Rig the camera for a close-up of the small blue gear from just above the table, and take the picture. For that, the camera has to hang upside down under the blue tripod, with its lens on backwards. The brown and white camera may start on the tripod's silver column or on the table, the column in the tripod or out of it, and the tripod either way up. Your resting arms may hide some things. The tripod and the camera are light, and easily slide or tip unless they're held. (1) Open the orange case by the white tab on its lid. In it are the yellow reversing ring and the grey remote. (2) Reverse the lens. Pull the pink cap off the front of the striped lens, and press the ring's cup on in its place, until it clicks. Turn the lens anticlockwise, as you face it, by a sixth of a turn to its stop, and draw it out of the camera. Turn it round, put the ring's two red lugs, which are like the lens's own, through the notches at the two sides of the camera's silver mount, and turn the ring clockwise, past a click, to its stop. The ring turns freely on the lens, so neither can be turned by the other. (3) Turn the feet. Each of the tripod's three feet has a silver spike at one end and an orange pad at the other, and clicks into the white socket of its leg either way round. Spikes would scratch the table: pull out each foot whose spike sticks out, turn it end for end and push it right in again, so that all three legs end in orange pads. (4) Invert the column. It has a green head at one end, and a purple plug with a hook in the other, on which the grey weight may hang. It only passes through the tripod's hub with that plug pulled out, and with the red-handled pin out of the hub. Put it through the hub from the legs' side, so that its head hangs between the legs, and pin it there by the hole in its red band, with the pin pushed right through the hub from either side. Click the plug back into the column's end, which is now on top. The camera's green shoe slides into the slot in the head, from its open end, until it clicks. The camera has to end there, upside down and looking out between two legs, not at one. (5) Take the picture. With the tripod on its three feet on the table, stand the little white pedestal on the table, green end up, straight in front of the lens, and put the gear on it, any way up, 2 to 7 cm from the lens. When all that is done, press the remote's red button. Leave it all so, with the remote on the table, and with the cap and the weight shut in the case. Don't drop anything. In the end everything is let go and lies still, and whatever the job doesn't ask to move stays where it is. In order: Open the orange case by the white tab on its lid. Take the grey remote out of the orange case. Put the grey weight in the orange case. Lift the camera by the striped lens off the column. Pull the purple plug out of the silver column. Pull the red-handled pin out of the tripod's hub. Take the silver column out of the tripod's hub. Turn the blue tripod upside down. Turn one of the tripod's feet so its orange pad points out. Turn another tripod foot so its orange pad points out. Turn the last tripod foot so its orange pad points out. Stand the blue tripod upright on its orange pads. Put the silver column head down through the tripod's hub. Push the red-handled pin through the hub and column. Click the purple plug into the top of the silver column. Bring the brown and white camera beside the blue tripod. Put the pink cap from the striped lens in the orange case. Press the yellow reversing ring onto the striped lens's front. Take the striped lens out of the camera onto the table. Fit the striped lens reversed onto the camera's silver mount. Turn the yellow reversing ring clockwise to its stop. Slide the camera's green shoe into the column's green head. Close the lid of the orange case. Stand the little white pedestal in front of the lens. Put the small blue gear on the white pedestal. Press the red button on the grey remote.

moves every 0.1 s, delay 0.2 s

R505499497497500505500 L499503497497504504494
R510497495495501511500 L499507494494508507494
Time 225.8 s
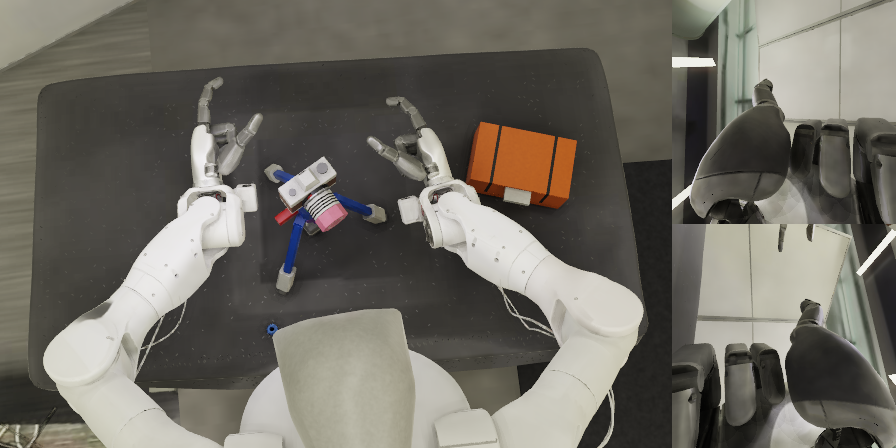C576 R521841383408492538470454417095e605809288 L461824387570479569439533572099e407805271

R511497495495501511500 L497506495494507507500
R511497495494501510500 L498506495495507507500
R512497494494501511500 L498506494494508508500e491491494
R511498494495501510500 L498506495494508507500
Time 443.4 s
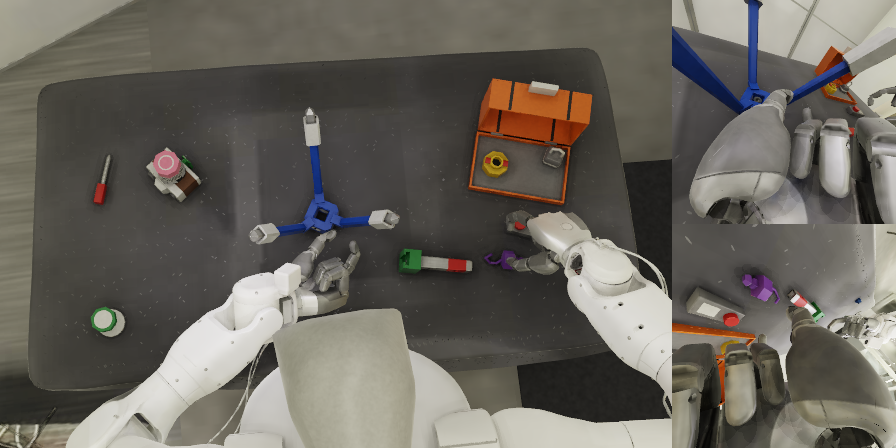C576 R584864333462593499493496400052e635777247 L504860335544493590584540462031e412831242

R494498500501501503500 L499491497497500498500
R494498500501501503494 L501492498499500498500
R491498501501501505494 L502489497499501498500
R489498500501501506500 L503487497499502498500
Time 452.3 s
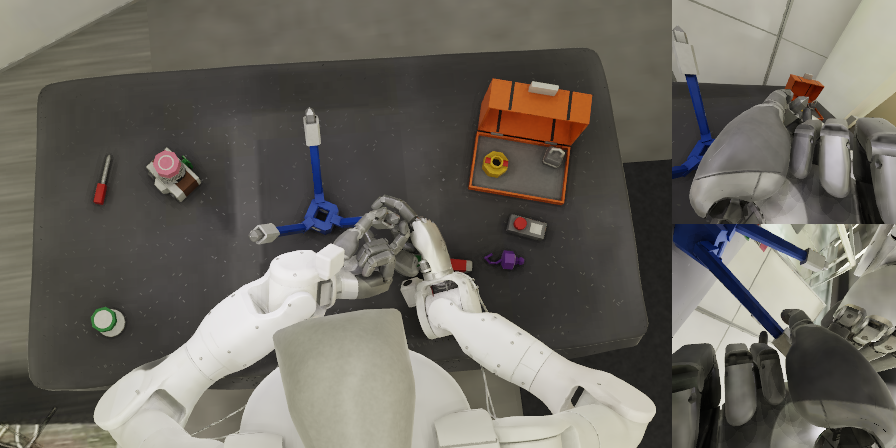C576 R518850341408510538462502407014e611828253 L525832338554480582579545459013e422833255

R500500501500500500489 L500500500500500500489
R500500500500500500489 L500500500500500500489
hold
hold
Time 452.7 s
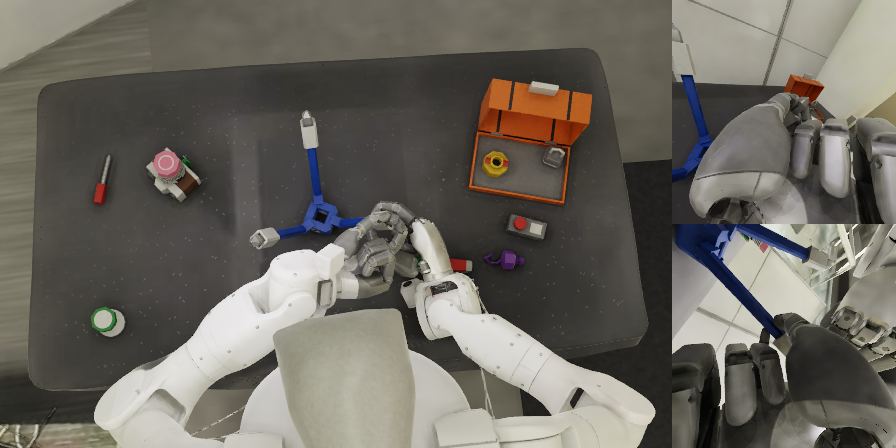C576 R518850341408510537462502407014e611829253 L525832338554480582579545459013e422833255

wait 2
L503495498
L505491498
L506488497
L506488497
L504493498500500500517
L501498500500500500517
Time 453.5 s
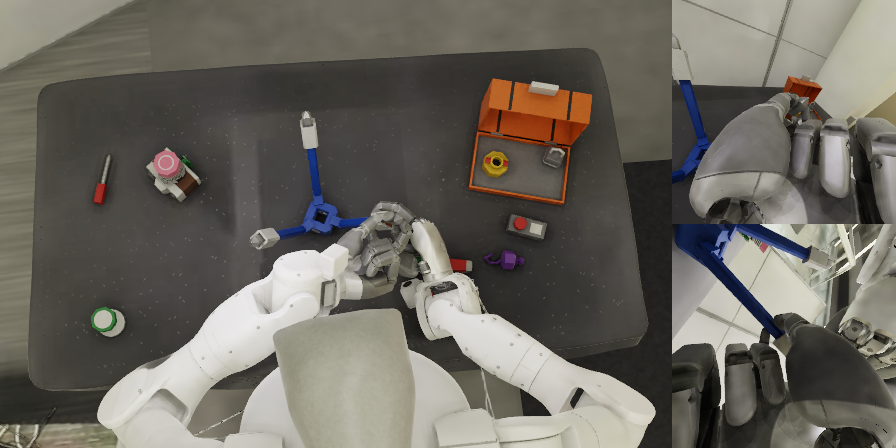C576 R518850341408510537463502407014e611829253 L527828337554480582579546459013e423833256

L500500500500500500515
hold
hold
hold
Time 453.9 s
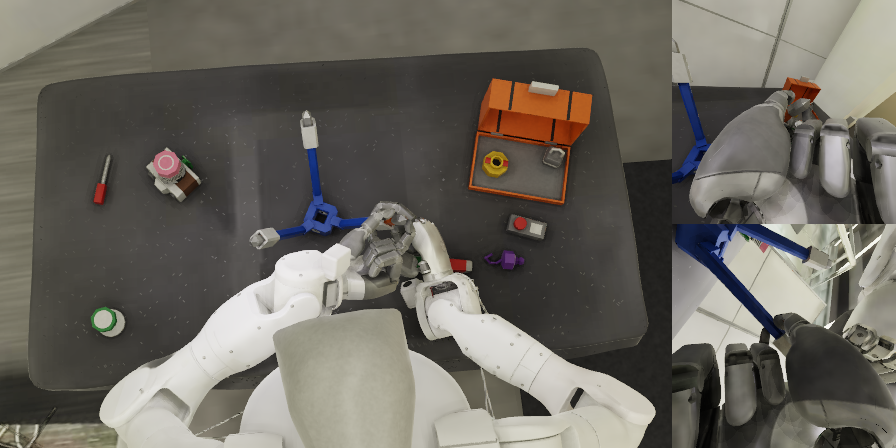C576 R518850341408510537462501407014e611829253 L528827337554480582579545459026e424834256

hold
L498504501
L496508503
L496511503
L496510503
L497506502500500500472e495496502
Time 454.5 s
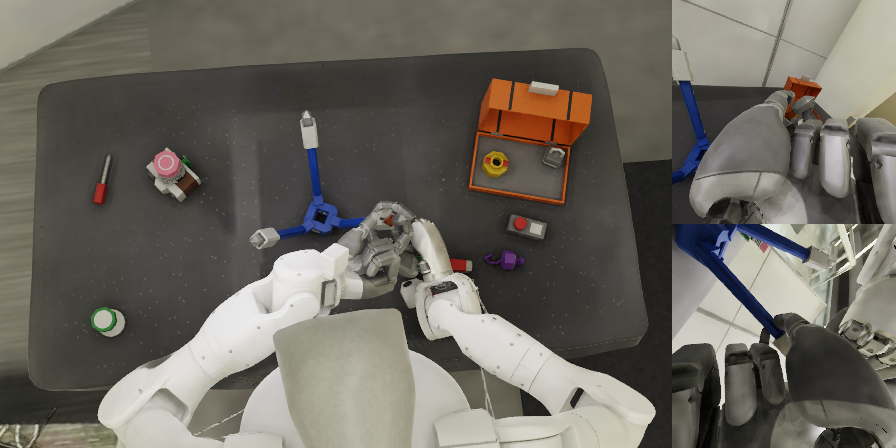C576 R518850341408510538462501407014e611829253 L527830338554480582579546459026e423833256

L499502501500500500472
L500500500500500500491
L500499500500500500491
L500500500500500500491
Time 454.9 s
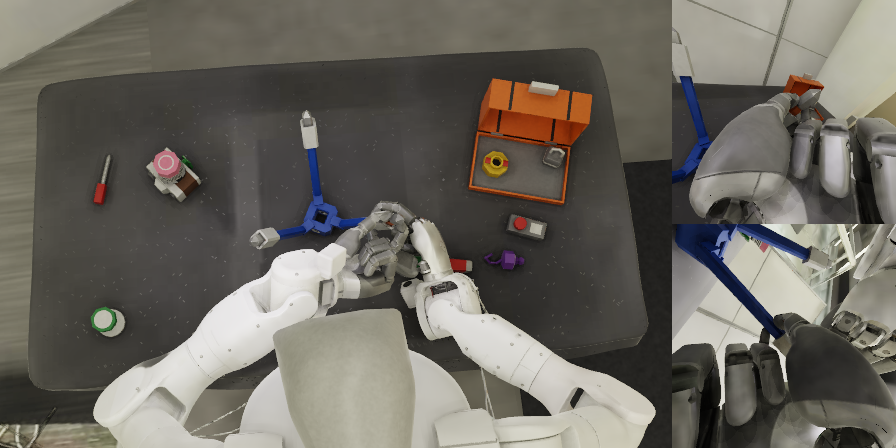C576 R518850341408510538462501407014e611829253 L526832338554480582579546459011e422832256

L502495499
L505489498
L506487498
L505490498
L505490498
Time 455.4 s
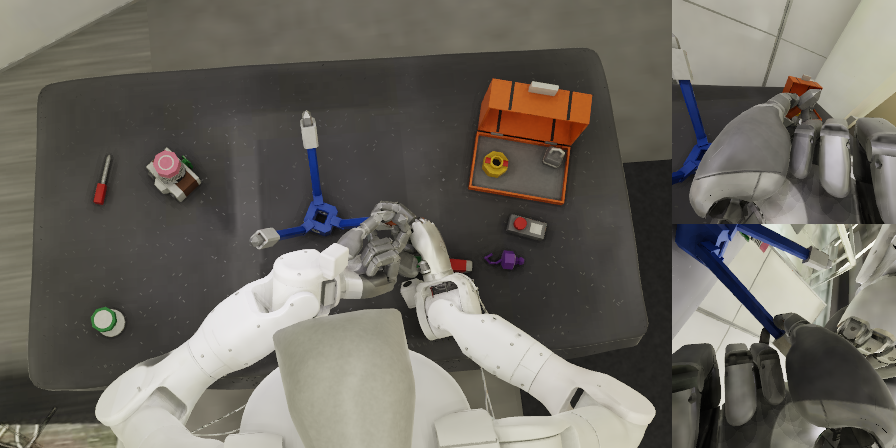C576 R518850341408510538462502407014e611829253 L528828337554480582579546459011e423833257

L506489498
L506487498
L505490498
L502496499
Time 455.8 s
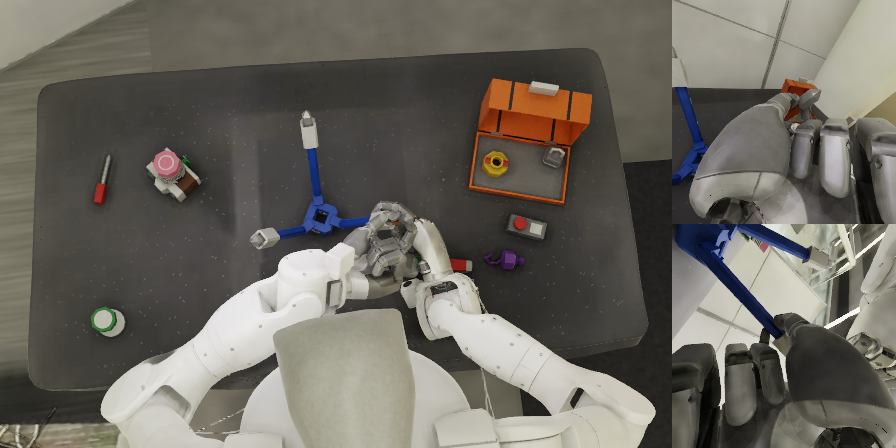C576 R518850341408510538462502407014e611829253 L530824337554480582579546459011e425833258

Le497496504
L499494500507503502491e490490507
L498489501515505503491
L498488501517506504491
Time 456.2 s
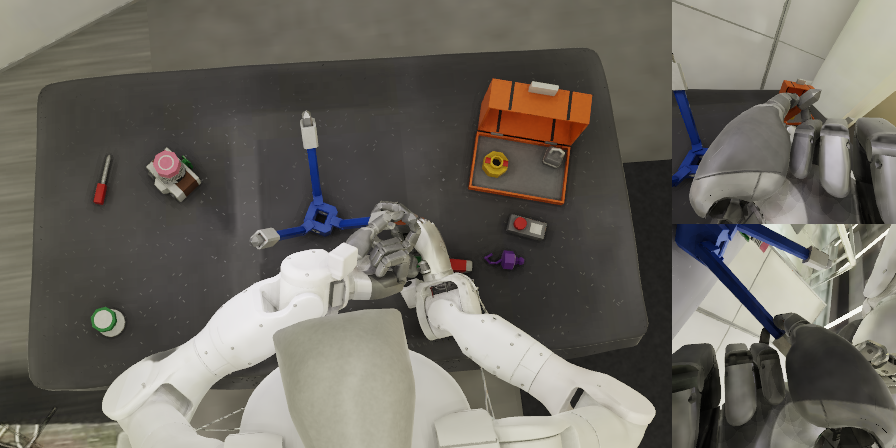C576 R518850341408510538462502407014e611829253 L530822336556477580578548459011e424831260

L498488501517507504491
L498487501518507504491
L498488500517507505491
L498487500517507505491
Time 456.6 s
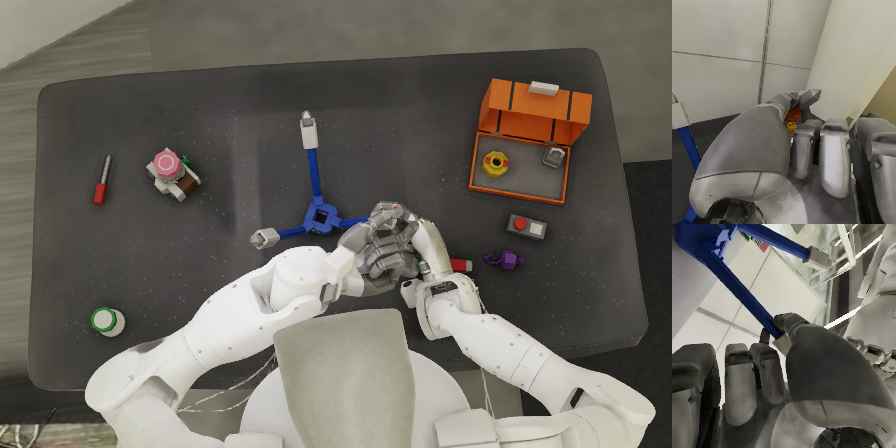C576 R518850341408510538462502407014e611829253 L530816336565461565571562467011e418825263

L498487501518506504491
L498488501517506504491
L498489500517507505491
L498492500517507506491
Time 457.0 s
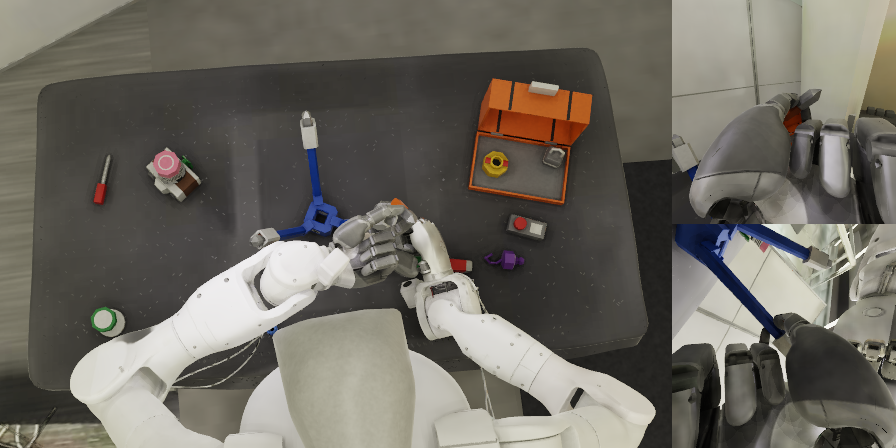C576 R518850341408510538462502407014e611829253 L529811336574451547563574478011e415819267

L498495501517506506491
L498499501516506507491
L498501500516506508491
L498501500516506508491
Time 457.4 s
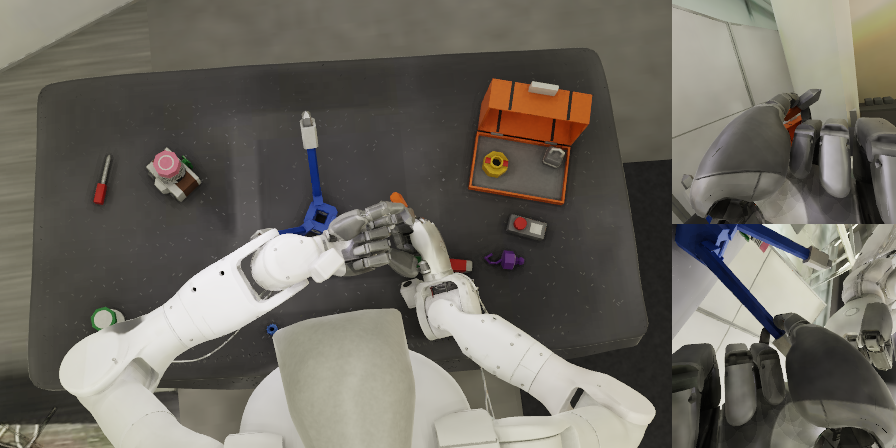C576 R518850341408510538462502407014e611829253 L528809336582450527554584492011e412814270

L498501501516506508491
L499501501516506508491e496480510
L499501500516506508491e496479511
L498500501517506508491
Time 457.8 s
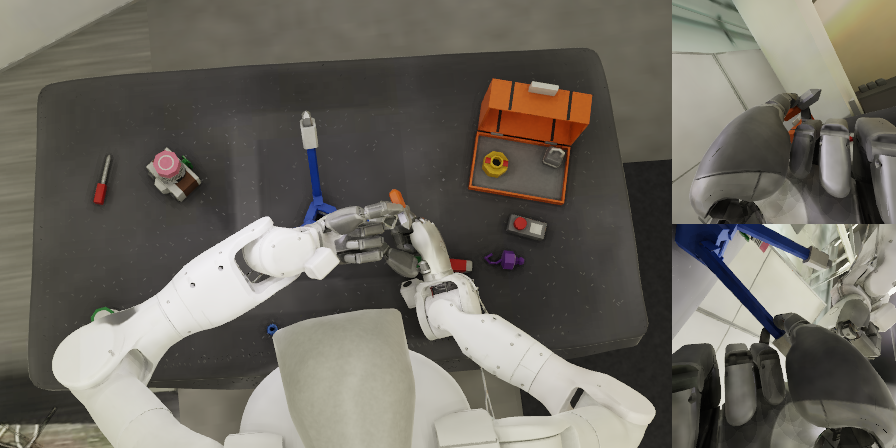C576 R518850341408510538462502407014e611829253 L528810336589456508543590508011e411808273

L498502501517506508491
L498502500516506508491
L499501500516506508491e499480508
L499501500516506508491e499478509
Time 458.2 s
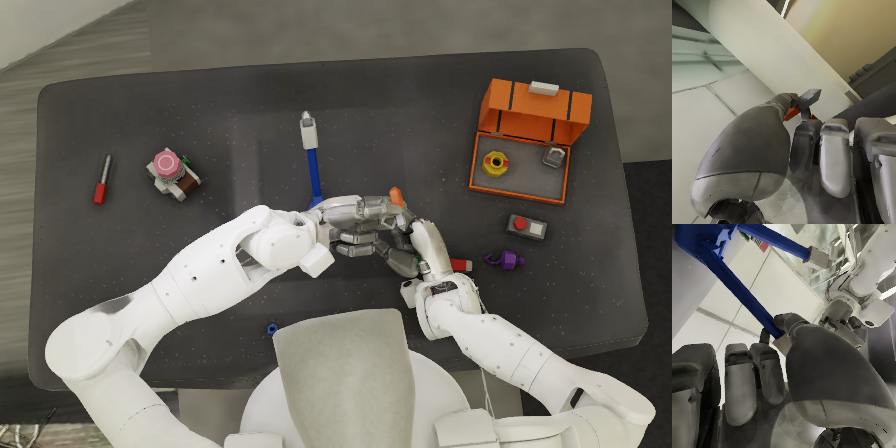C576 R518850341408510538462502407014e611829253 L527811336594468490534590527011e410801276

L498500501517506508491
L498501501516506508491
L499501501516506508491
L499501500516506508491
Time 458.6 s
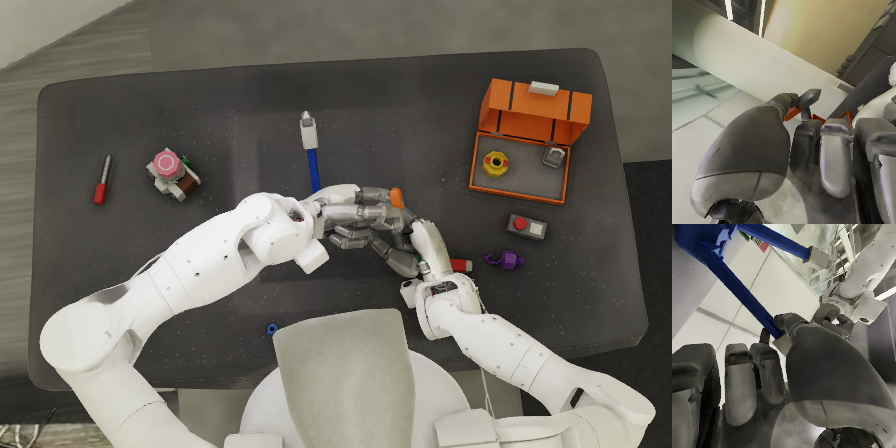C576 R518850341408510538462502407014e611829253 L526812337596484475526585546011e410794279

L499501500516506508491e501481506
L499501500517506508491e501480506
L499500501517506508491
L500502500516506507491
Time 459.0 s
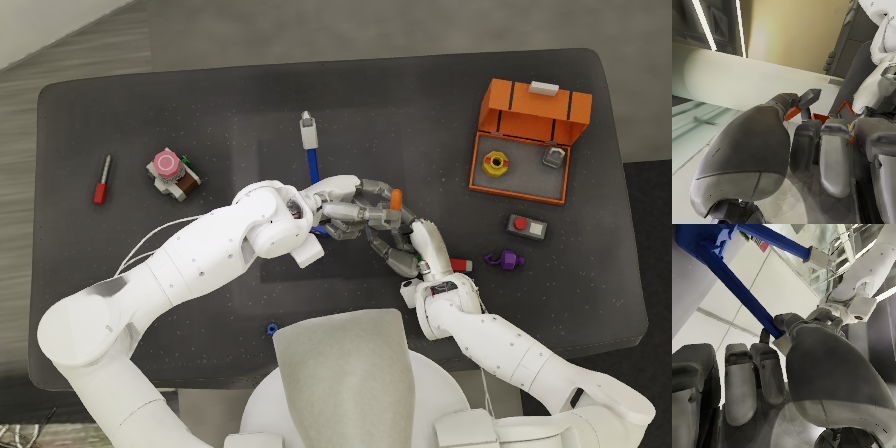C576 R518850341408510538462502407014e611829253 L526813337594503465521574564011e411789281

L500503500517506507491
L501505499517505507491
L503505499517505506491
L504506499517506506491
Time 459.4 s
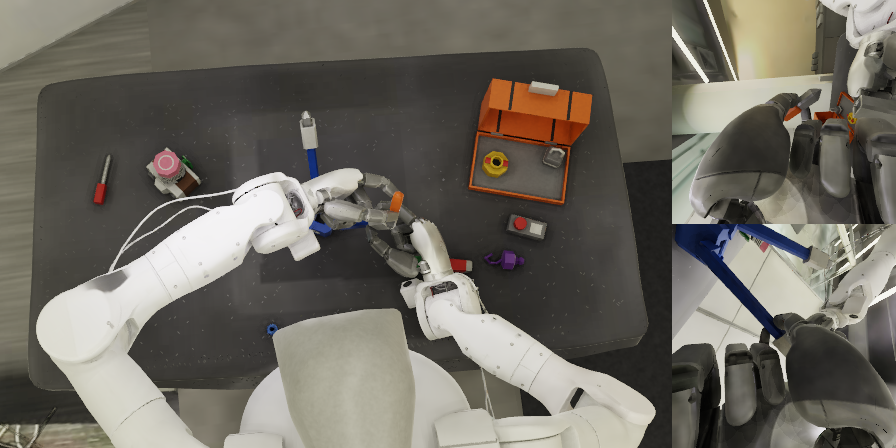C576 R518850341408510538462502407014e611829253 L526815337589523461520559579011e412785283

L504507500516505505491
L502504500509503503491
L502503499509503503491
L503504499512504504491
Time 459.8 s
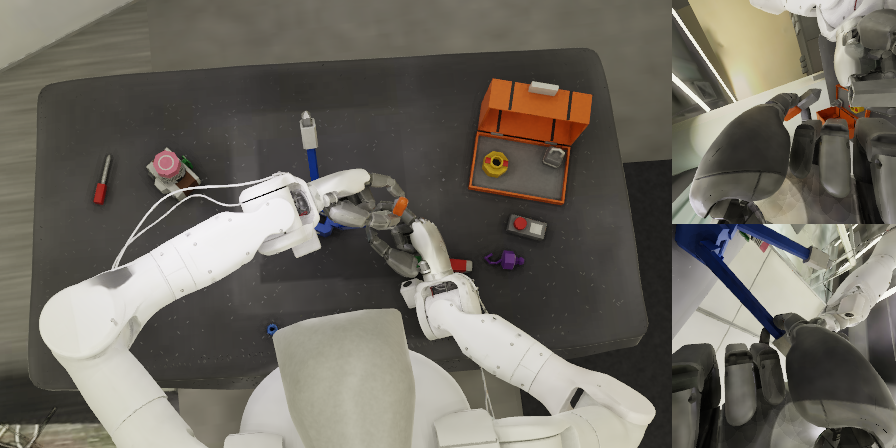C576 R518850341408510538462502407014e611829253 L527817336584537461521543588011e413783284

L503504499511503503491
L502504499510503503491
L502504500510503503491
L503503500509503503491
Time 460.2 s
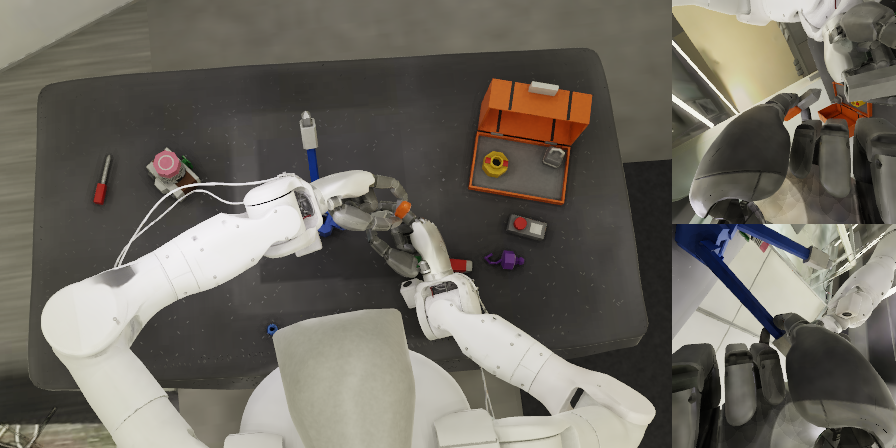C576 R518850341408510538462502407014e611829253 L528819336580548464524529593011e413782284

L502503499507503502491
L502502499507502502491
L502503500507502502491
L502503500507502502491
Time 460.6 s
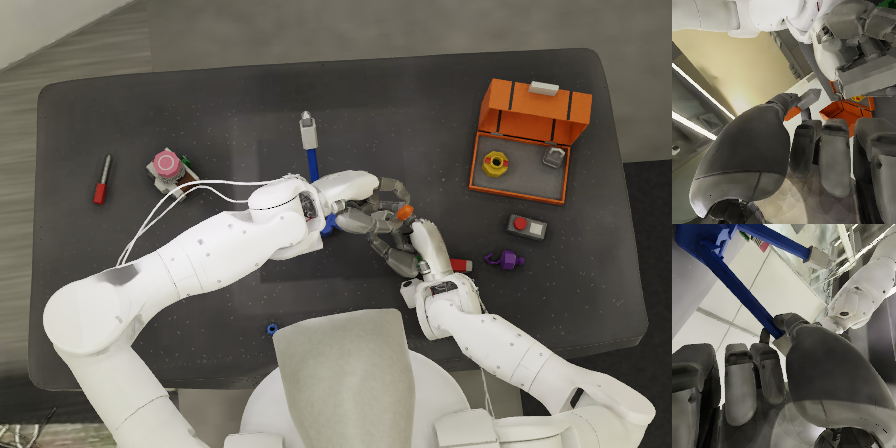C576 R518850341408510538462502407014e611829253 L528821336577555467527519594011e414782285

L502503500507502502491
L502502500507502502491
L502502500507503502491
L502502499507503502491
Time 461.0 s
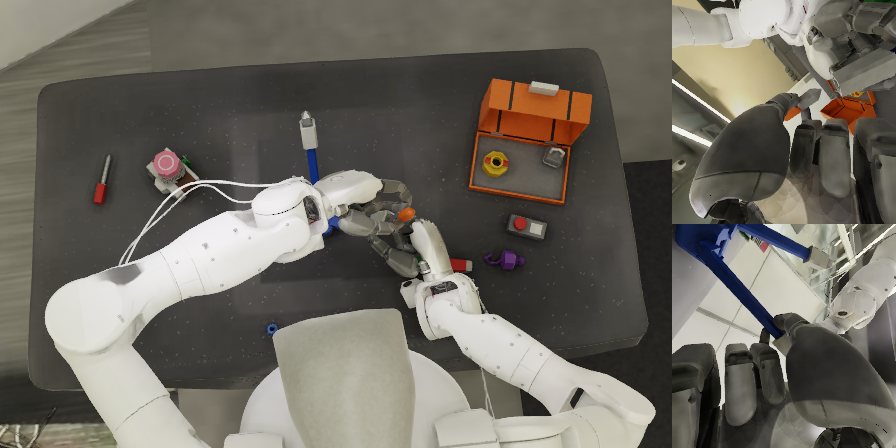C576 R518850341408510538462502407014e611829253 L529822336574561471529510595011e415781286

L501503499507502503491
L501503500507502503491
L502503500507502502491
L502501500504501501491
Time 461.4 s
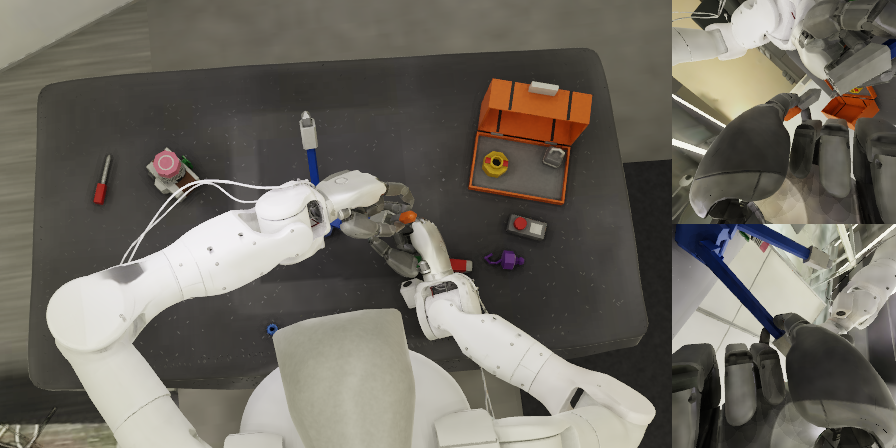C576 R518850341408510538462502407014e611829253 L529824336570567475532502595011e415780286

hold
hold
hold
hold
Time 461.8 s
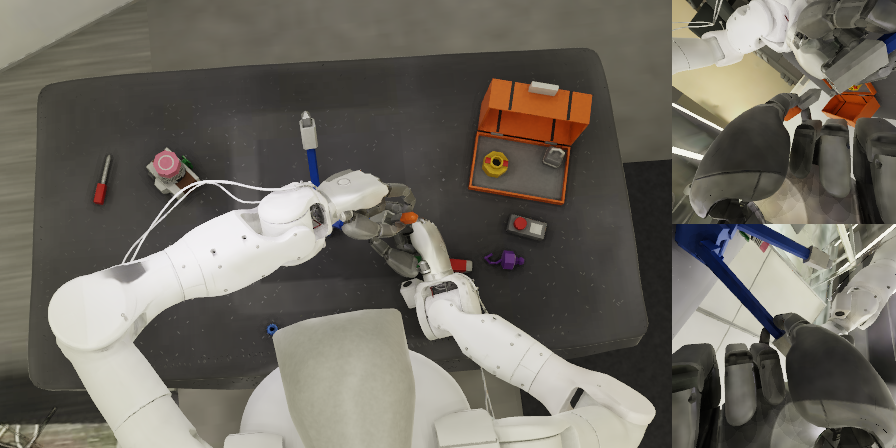C576 R518850341408510538462502407014e611829253 L530824336569568477533499594011e415780286

L498504501501498501491
L497507502502496502491
L497507503501496502491
L497507502
L497507501
L497506501
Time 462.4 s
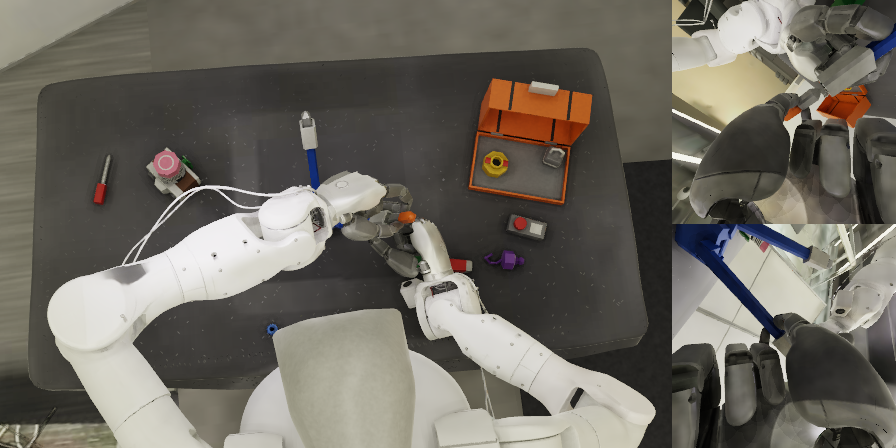C576 R518850341408510538462502407014e611829253 L529827337569570481529498596011e415780286

L497505501
L497505501
L498505501
L498504501
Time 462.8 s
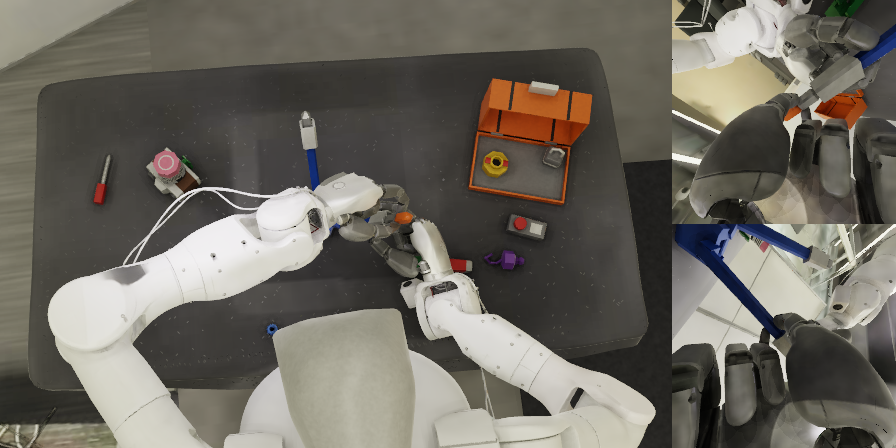C576 R518850341408510538462502407014e611829253 L528829337569570481529498596011e415781286

L498505501
L497505501
L497506501
L497506501
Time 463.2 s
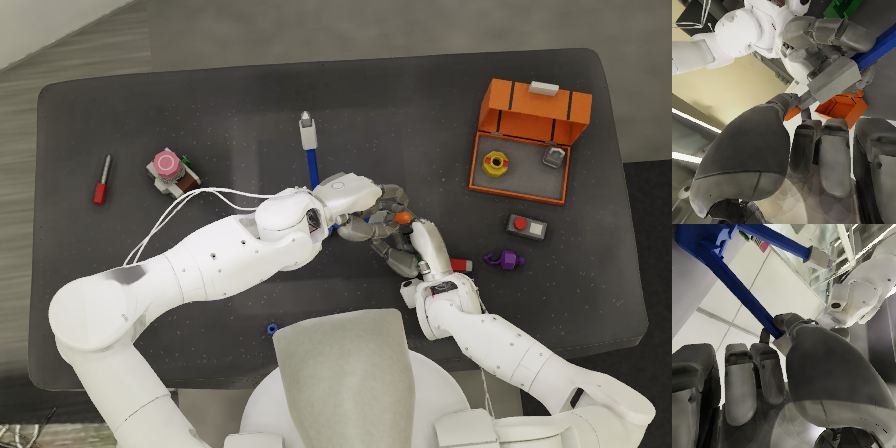C576 R518850341408510537463502407014e611829253 L528829337569569481529497596011e415781286

L496506501
L497504500
L497505501
L497505501
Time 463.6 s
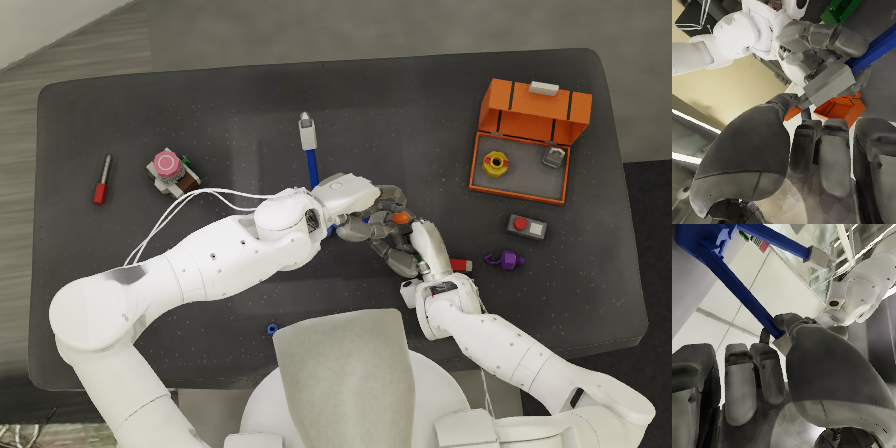C576 R517849340408510537463502407014e611829253 L527831337569570481529497596011e415782286

L497504501
L497504501
L497505501
L498504500
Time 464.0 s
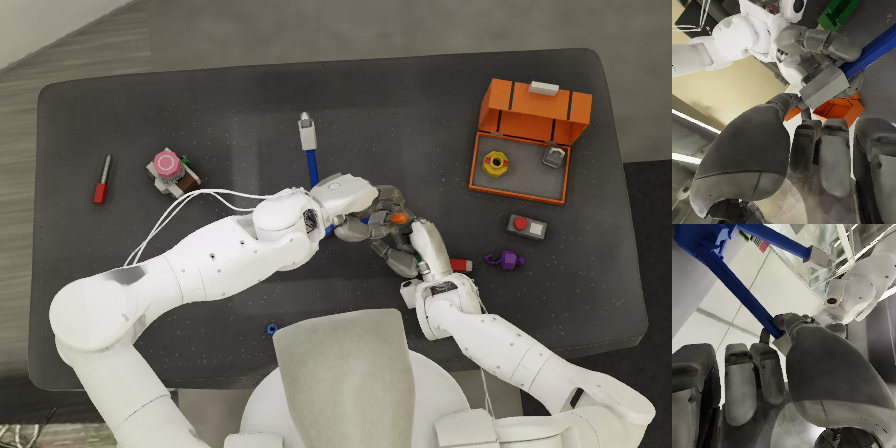C576 R517849340408510537463502407014e611829253 L526833338569570481529498596011e415782285

L498502500
L498502500
L499502500
L499502500
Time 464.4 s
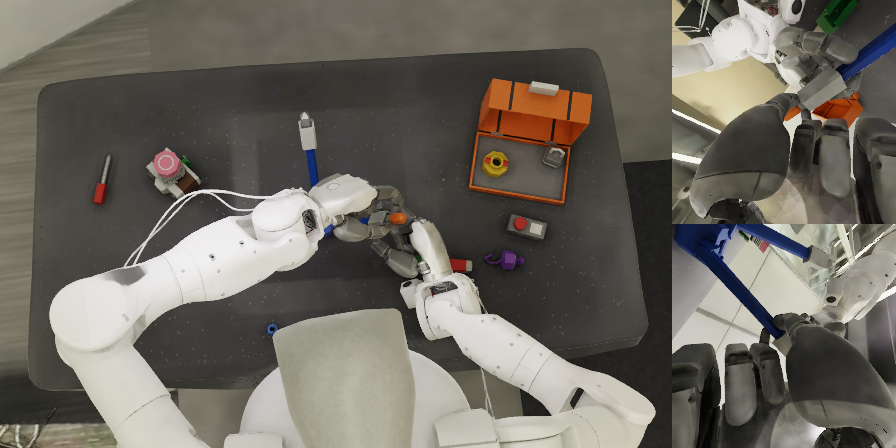C576 R517849340408510537463502407014e611829253 L526833338569570481529497596011e415783285

L498502500
L498502500
L499502500
L499502500
L498502500
L498502500
L499502500
L499502500
L498502500
L498502500500500501521
L499502500500500501521
L499502500500500501516
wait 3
